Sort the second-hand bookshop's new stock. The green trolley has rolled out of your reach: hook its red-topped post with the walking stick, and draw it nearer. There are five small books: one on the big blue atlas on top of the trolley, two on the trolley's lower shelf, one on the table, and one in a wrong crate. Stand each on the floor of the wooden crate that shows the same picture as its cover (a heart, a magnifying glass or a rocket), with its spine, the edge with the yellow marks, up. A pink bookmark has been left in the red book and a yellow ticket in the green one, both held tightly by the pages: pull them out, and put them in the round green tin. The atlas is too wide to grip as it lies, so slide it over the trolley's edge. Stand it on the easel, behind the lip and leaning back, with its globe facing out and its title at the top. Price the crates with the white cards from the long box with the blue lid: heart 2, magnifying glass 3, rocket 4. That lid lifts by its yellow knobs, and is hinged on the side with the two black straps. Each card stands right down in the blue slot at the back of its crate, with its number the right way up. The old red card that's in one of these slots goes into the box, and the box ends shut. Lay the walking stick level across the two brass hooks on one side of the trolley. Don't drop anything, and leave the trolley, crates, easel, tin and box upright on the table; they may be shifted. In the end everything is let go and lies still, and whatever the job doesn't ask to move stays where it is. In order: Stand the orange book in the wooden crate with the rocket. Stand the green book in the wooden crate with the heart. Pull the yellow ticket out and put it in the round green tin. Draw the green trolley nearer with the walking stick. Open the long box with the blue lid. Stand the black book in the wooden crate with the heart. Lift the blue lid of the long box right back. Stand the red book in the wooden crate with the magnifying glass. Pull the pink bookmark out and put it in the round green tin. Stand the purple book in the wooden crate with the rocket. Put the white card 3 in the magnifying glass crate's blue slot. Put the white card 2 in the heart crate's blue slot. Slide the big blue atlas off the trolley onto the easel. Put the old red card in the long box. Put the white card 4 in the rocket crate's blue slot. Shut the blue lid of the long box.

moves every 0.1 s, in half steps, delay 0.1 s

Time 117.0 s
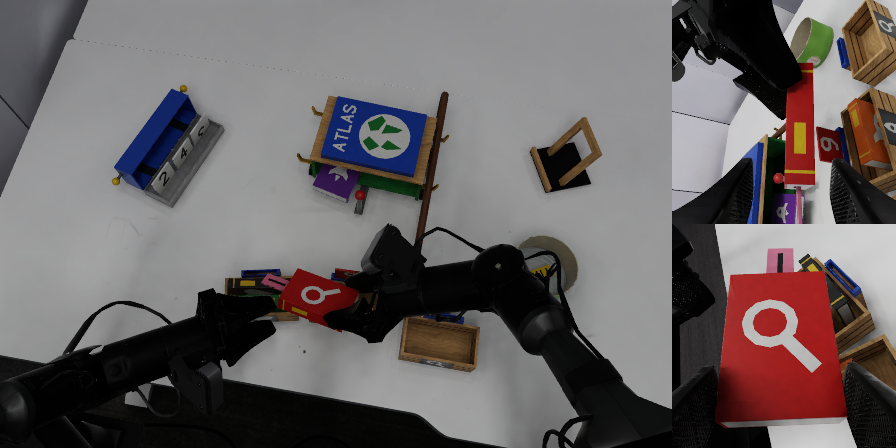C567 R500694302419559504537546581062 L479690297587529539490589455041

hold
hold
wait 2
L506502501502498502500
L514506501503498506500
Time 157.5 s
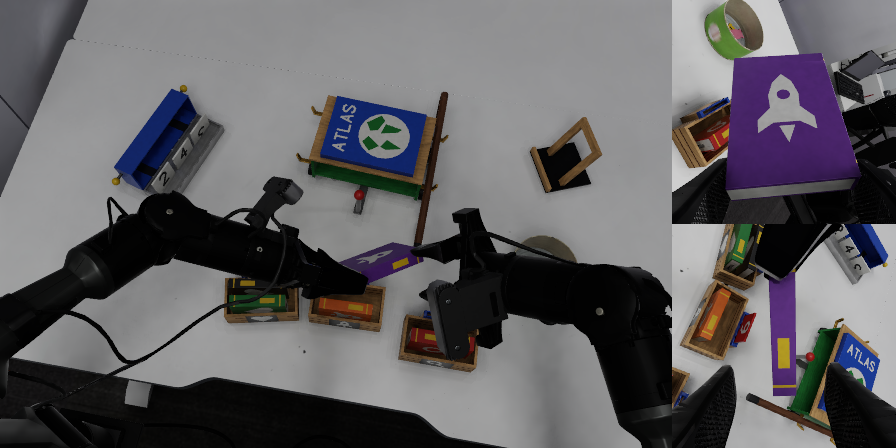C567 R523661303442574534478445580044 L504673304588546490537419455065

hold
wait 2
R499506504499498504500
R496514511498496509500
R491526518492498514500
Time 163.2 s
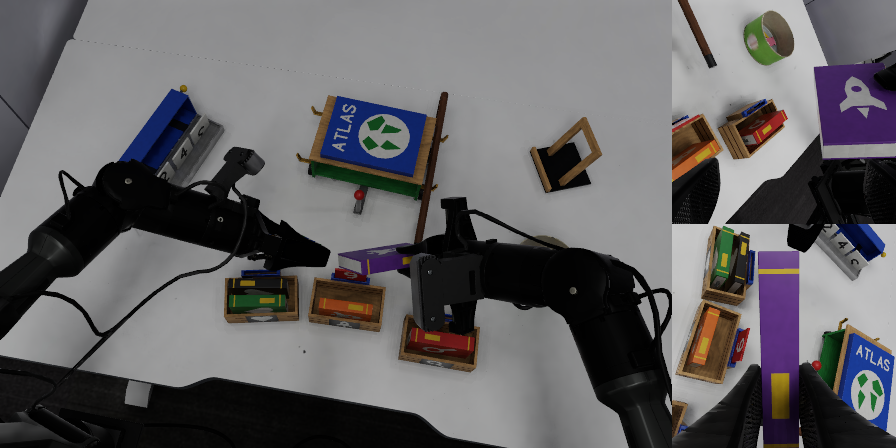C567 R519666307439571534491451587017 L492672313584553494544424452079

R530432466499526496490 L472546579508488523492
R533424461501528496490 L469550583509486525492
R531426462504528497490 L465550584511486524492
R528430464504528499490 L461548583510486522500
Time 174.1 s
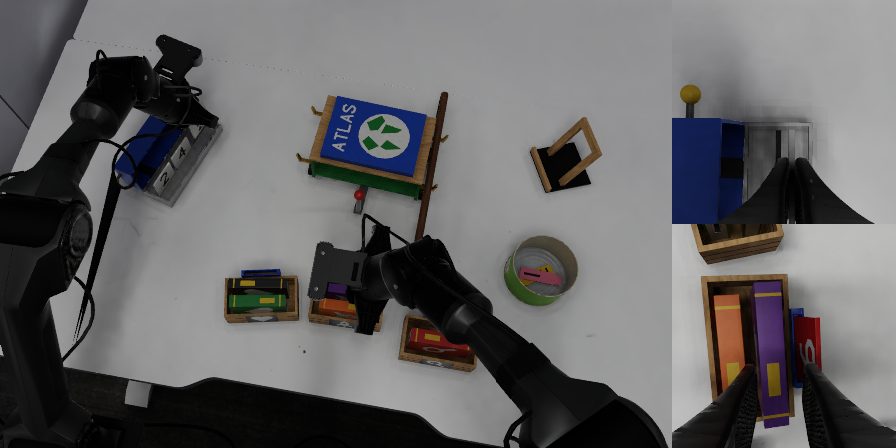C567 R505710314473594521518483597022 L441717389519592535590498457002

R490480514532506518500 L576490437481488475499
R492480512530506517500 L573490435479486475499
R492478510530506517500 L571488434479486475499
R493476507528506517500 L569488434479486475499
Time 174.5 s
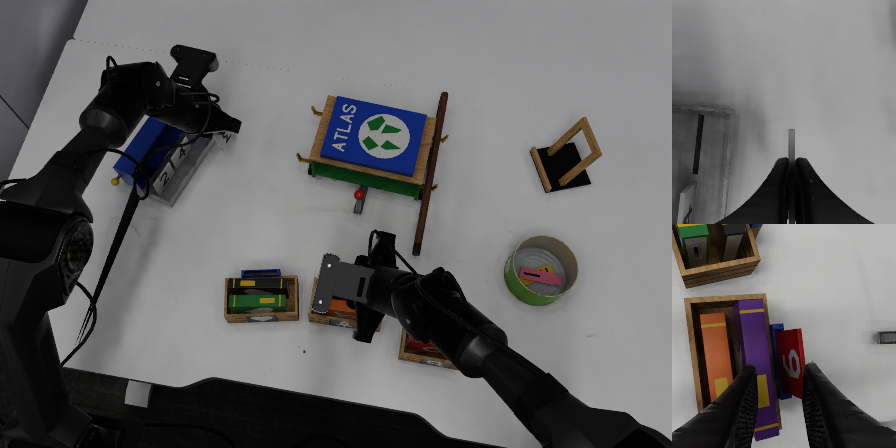C567 R504707314465585539524468592022 L454712380530591529592481465002

R495476505528506519504 L567488432477488478499
R496474503528506519500 L566488431477488478499
R496474501530504519500 L564486429476488478499
R496472499528504519500 L562486429476488478499
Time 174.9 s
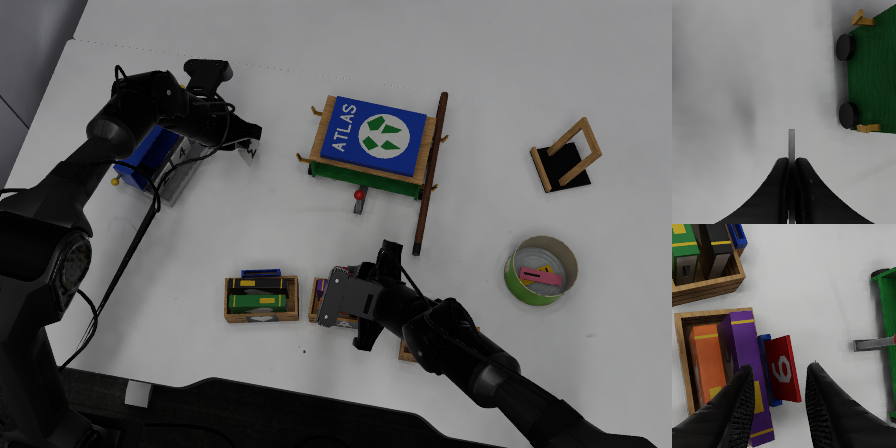C567 R504704313459575551529457586025 L464708370540589523590466474002

R499470496528504519500 L559486426474488479499
R501468494528504521500 L559486424474488479499
R504466491528504521500 L557484422472488479499
R506464489529504523500 L555484423472488481499
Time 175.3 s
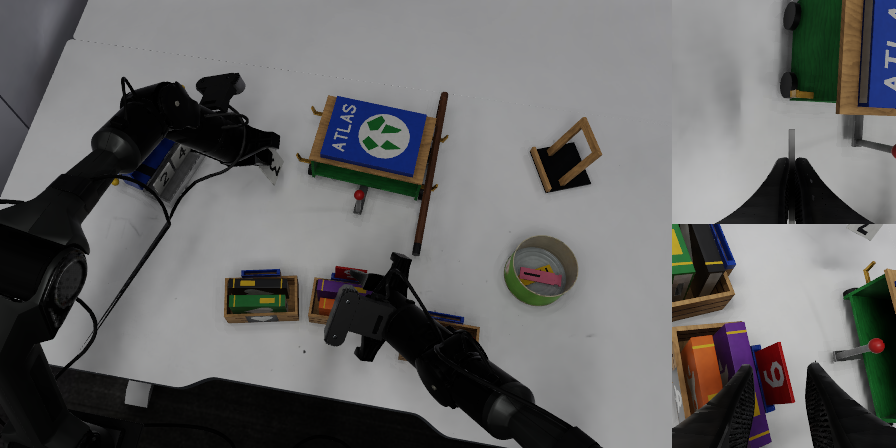C567 R505701311454564562534449579025 L474704360549586517587453485002

R508462486529504523500 L553482423472488481499
R507460484529502523500 L552482421472488481499
R510458480529502523500 L550482419470490481499
R512456475529502523500 L548482418468490482499
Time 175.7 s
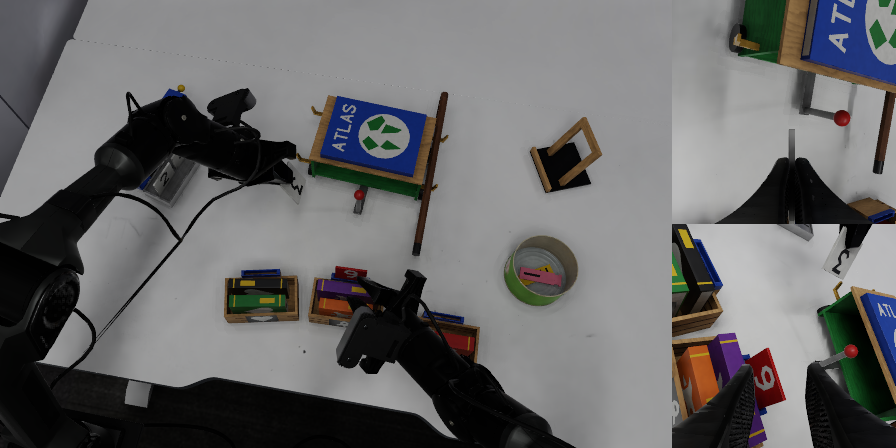C567 R507697308448549570541442571025 L483699350557581511582443497002

R515454473529500523500 L543482417468490484499
R517454470529500523500 L543482415468490484499
R520452468529500525505 L541480415466490484499
R520450466529500525505 L539480415466490484499
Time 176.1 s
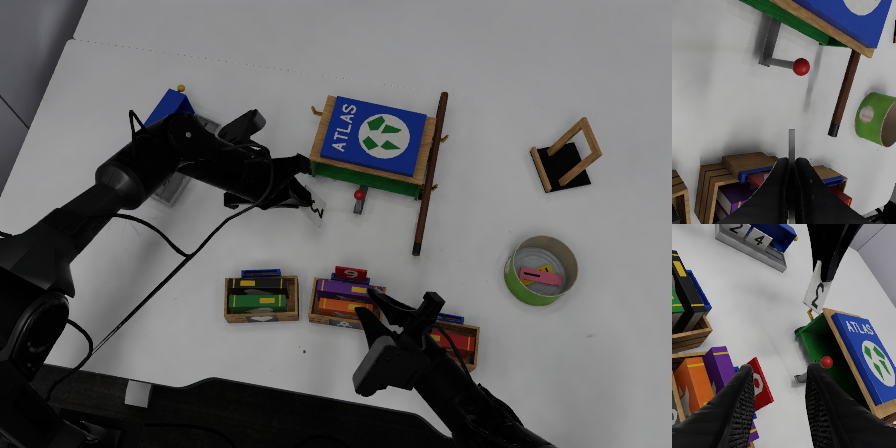C567 R510691302444533576548438562026 L490694338565576503575435511002

R518452468525500524500 L535480414464492484499
R517456470522500520500 L534478412464492484499
R516464477517500517500 L532478411463492485499
R513470483515500513500 L528478413463494487499
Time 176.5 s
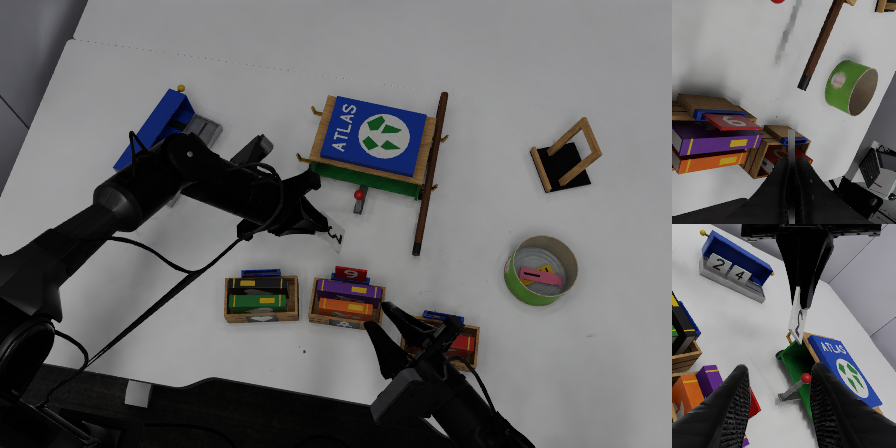C567 R513686296440517578554436555029 L496689326572569496568431526002

R509478492510502510500 L519488437472496491499
R504484497507502507500 L516490442474496493499
R502490500505500505500 L512492445477496494499
R503492504 L512492445477498494499
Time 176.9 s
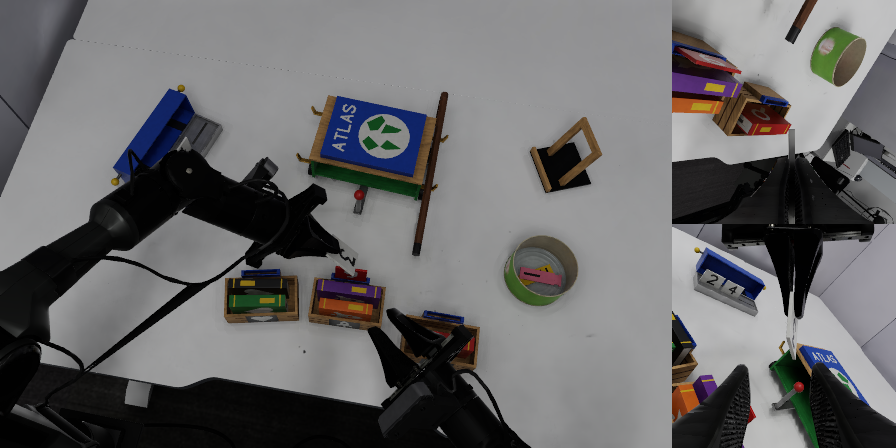C567 R513683294439511579556436552029 L499685317576564490562432538002

R503492506 L510494453479498496499
R503494506 L509496460481500497499
R503496504 L505498462483500497499
L504500465483500497499
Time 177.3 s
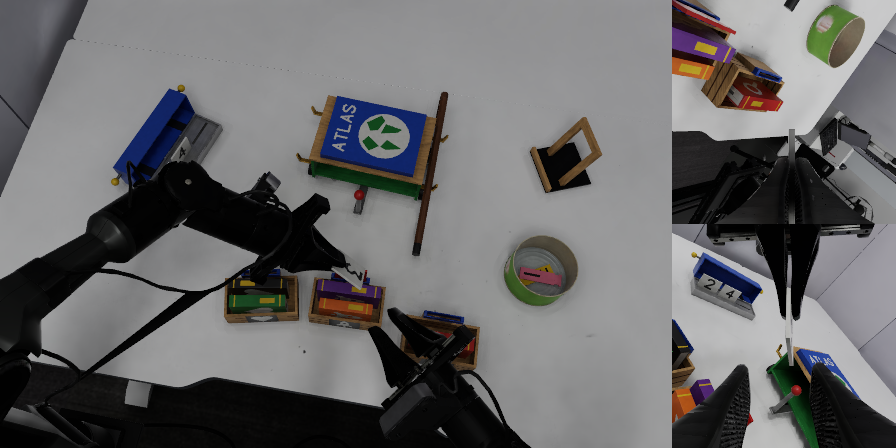C567 R514682294439509579557436552029 L501682312579560486559433544002

L504502467486500499499
L504502469486500499499
L504502469486500499499
L502502469487502498499
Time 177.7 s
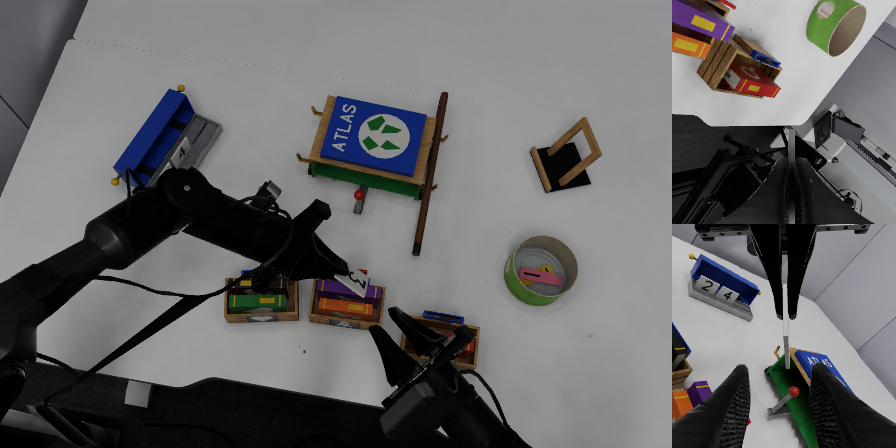C567 R514682294439509579557436551029 L502681309580558485557434548002

L501504475490502500499
L500506480492502500499
L499508484492502501499
L499510484492502501499
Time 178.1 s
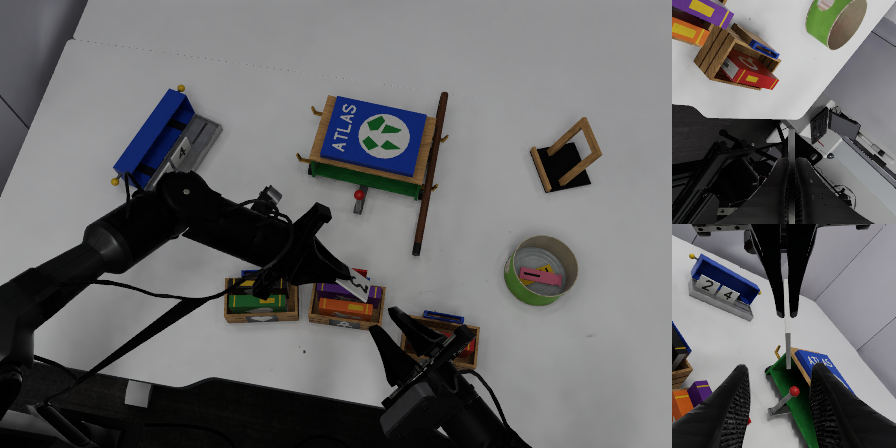C567 R514682294439509579557436551029 L503680307581557484557434550002

L499510484492502501499
L499510484494502501499
L498508488
L499504492
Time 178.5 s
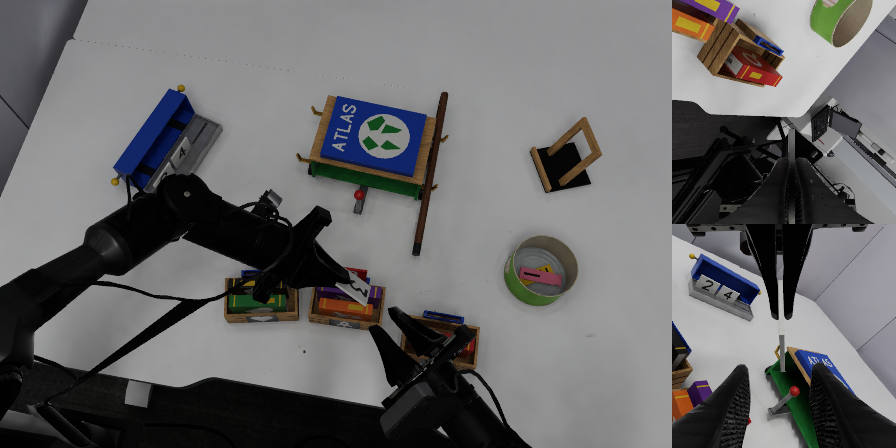C567 R514682294439509579557436551029 L502681306580557482557436551002

hold
hold
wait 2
R495502505
R491502508498500500500
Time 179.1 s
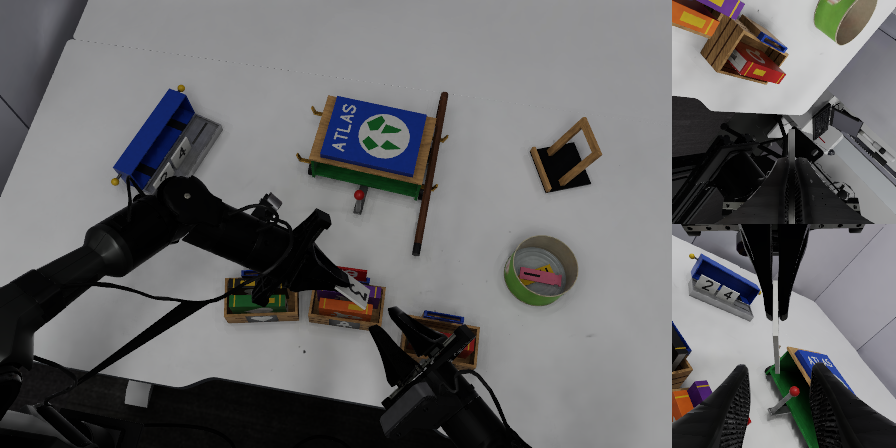C567 R514683294439509579557436551029 L502681305580557481557436552002

R485500515
R478496523
R481494520
R483492519
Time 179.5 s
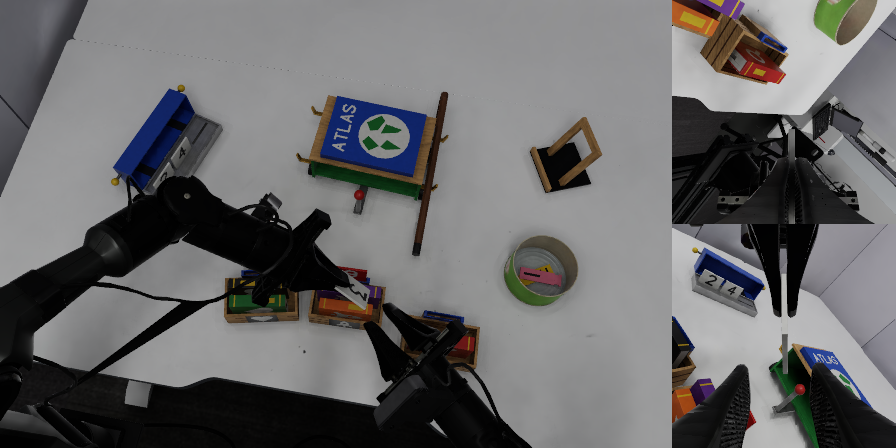C567 R512684296439511579557436552029 L502681305580557481557436552002

R485492519
R483490519
R485490517
R488490514
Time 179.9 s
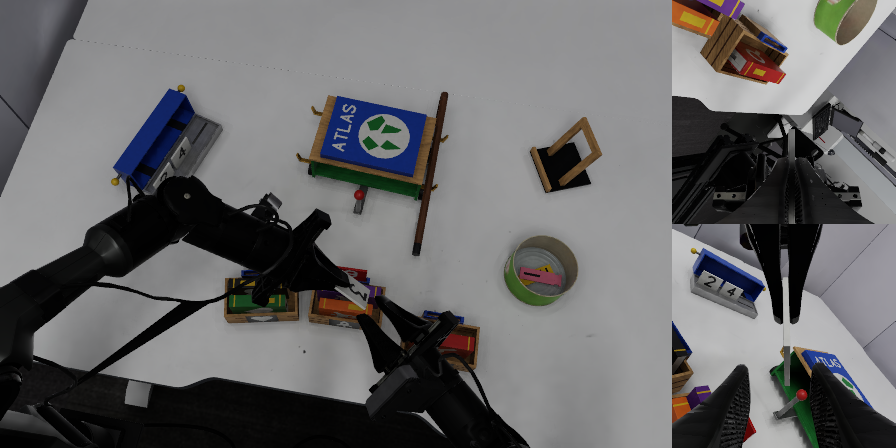C567 R510685299439511579557437553029 L502681305580557481557436552002

R490490514
R488490514
R488490514
R492490510
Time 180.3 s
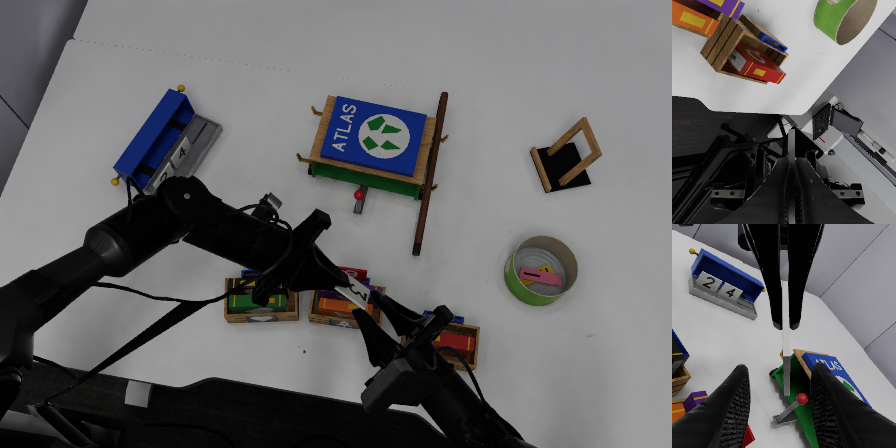C567 R509685300439511579557437553029 L502681305580557481557436552002

R493490507
R495490505
R497488505
R497488505
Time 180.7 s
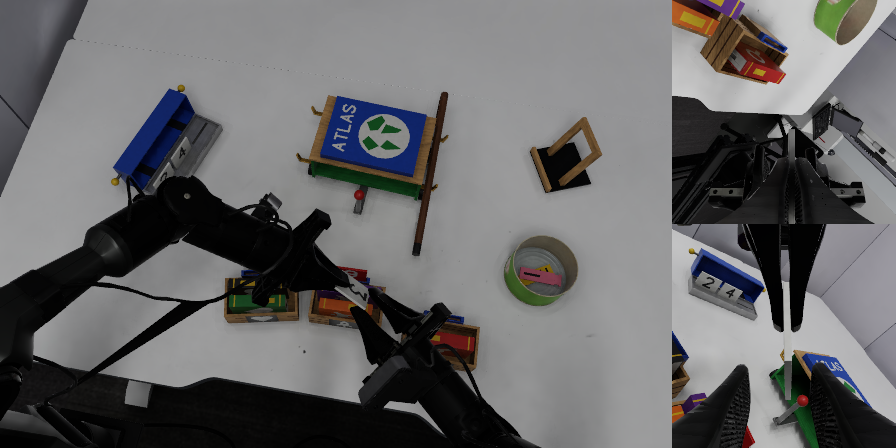C567 R508685301439511579557437553029 L502681305580557481557436552002

R497488505
R496490503500502502471
R498494502500502502471
R500496500500502500486
hold
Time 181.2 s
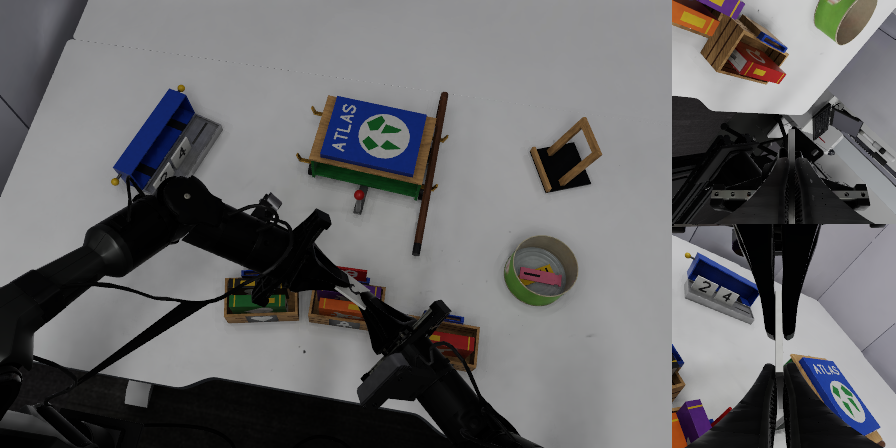C567 R508684302440510579557437552002 L502681305580557481557436552002

hold
hold
hold
hold
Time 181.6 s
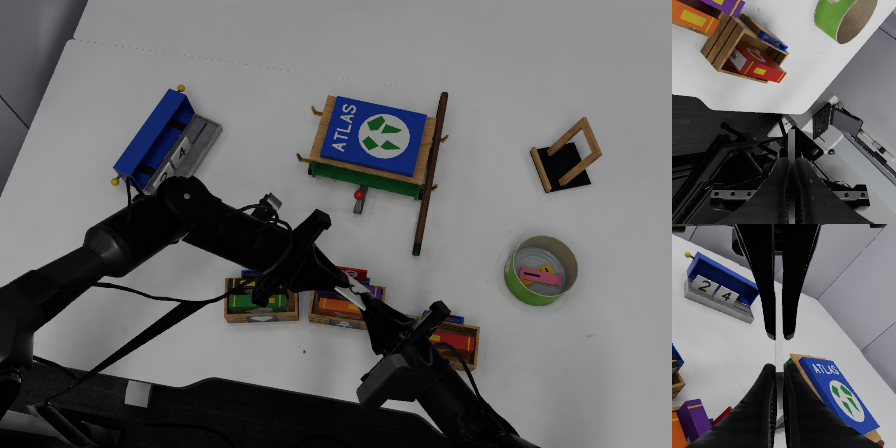C567 R508684301440510579557436552002 L502681305580557481557436552002

hold
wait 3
L500500502500500500521
L500500502500500500521
L500500502500500500513
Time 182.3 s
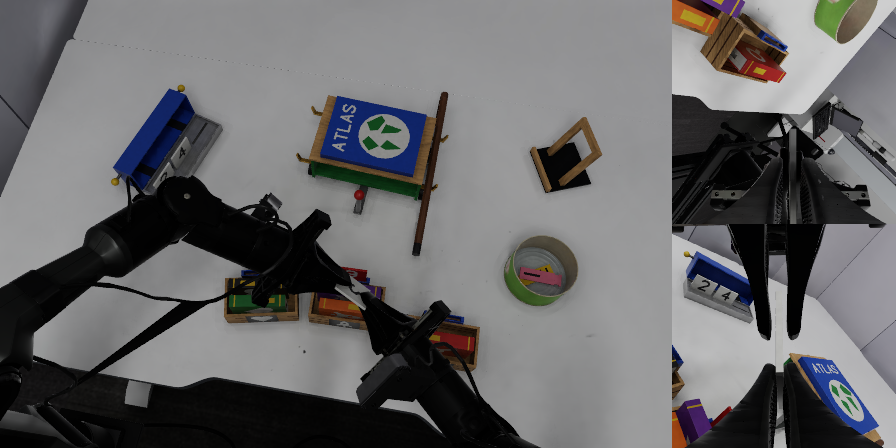C567 R508684302440510580558437552002 L502681305580557481557436552015

hold
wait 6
L481488506
L461474511
L451468511
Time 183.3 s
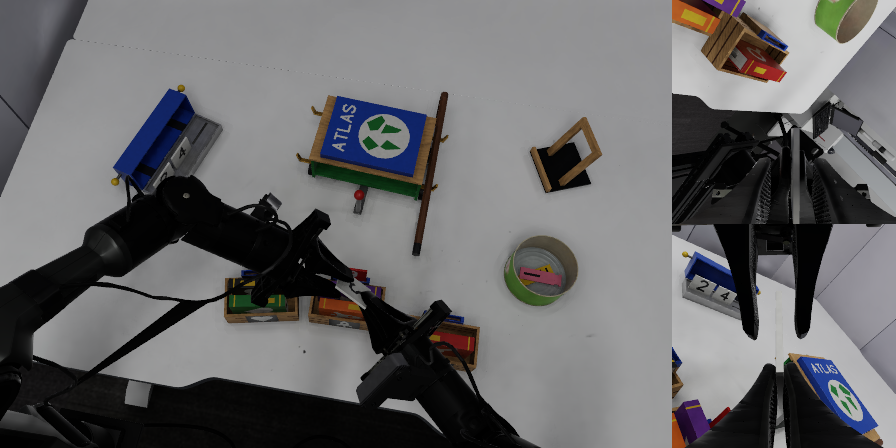C567 R508683302440510580558437551002 L501681305580556481557436552022

L451466509
R503504507494502503499 L457490522512506508500
R509508515487506507499 L464514535521512512500
R512514522480510512499 L463532550528516519500
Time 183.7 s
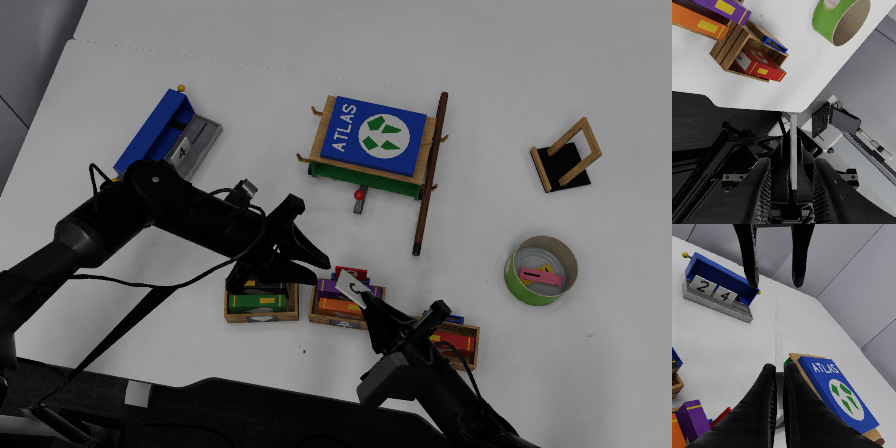C567 R508684302441511580559438552002 L494677309580558482558436550022

R518516529474514515499 L460546558530518521500
R521516535471518518499 L455552561531520523500
R523520534469520518499 L453552562531520523500
R525518534471520518499 L450548560529522523500
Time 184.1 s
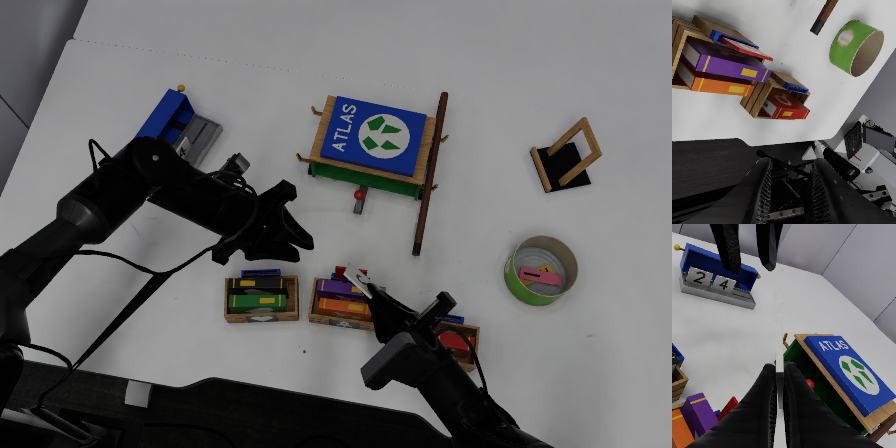C567 R510686306445517582567451555002 L488683318572568485568436535022

R524518532471520520499 L448548559527522523500
R524516530473518519499 L446546557525522524500
R524516528473518519499 L444546557525522524500
R523516526473518519499 L441544556523522524500
